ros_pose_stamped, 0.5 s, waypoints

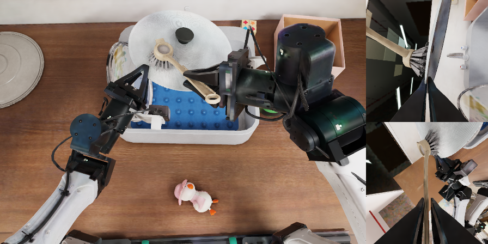R 284 -6 440, 35 88 -31, -64 -1 -76, 14. L 374 86 320, 84 -51 15, 12 -10 -99, 4. Camera 31 16 894, 36 -2 -93, -3 -100 1
right_pose: {position: {x: 0.2843, y: -0.0063, z: 0.4401}, orientation: {x: -0.706, y: 0.394, z: 0.076, w: 0.584}}
right_gripper: {position: 0.0136}
left_pose: {position: {x: 0.3735, y: 0.0862, z: 0.3198}, orientation: {x: -0.324, y: 0.564, z: -0.665, w: 0.366}}
left_gripper: {position: 0.0035}

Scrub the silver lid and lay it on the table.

right_pose: {position: {x: 0.3175, y: -0.1226, z: 0.4085}, orientation: {x: -0.708, y: 0.386, z: 0.094, w: 0.584}}
right_gripper: {position: 0.0000}
left_pose: {position: {x: 0.3747, y: 0.0880, z: 0.3208}, orientation: {x: -0.328, y: 0.561, z: -0.665, w: 0.367}}
left_gripper: {position: 0.0000}
